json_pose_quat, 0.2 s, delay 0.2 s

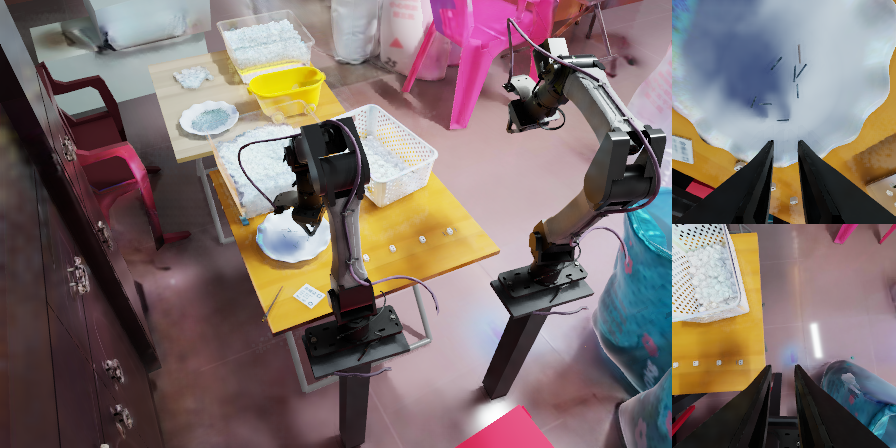R 274 -268 259, 48 2 -87, 3 -100 -1, 23. L 311 229 45, -2 -1 -100, 84 -55 -1, 24. Camera -559 448 991, 66 -21 -72, -31 -95 -1
{"right": {"position": [0.274, -0.268, 0.259], "rotation": [0.007, -0.968, -0.014, -0.250], "gripper": 0.023}, "left": {"position": [0.311, 0.229, 0.045], "rotation": [0.001, 0.880, 0.475, -0.011], "gripper": 0.024}}

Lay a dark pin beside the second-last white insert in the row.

{"right": {"rotation": [0.008, -0.968, -0.014, -0.250]}, "left": {"position": [0.314, 0.238, 0.034], "rotation": [-0.001, 0.861, 0.509, -0.007]}}
